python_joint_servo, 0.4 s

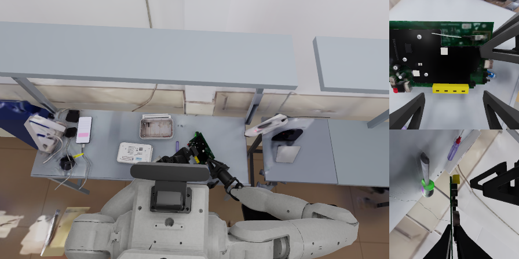R joints -20 -65 83 111 82 -33 -13, 382 -129 88, 73 66 -15, -34 55 77, 7. L joints -6 25 -37 -117 -2 48 25, 386 -46 91, 37 -61 -70, -86 -51 -1, 71. Camera 13 -48 1372, 38 0 -92, 5 -100 2
right.servo_j([-0.347, -1.134, 1.444, 1.936, 1.435, -0.582, -0.222])
right.gripper.move(0.007)
left.servo_j([-0.103, 0.443, -0.650, -2.044, -0.041, 0.834, 0.438])
left.gripper.move(0.071)

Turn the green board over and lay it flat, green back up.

right.servo_j([-0.277, -1.126, 1.366, 1.866, 0.923, -0.354, -0.634])
right.gripper.move(0.000)
left.servo_j([-0.105, 0.469, -0.631, -2.114, -0.032, 0.903, 0.453])
left.gripper.move(0.072)
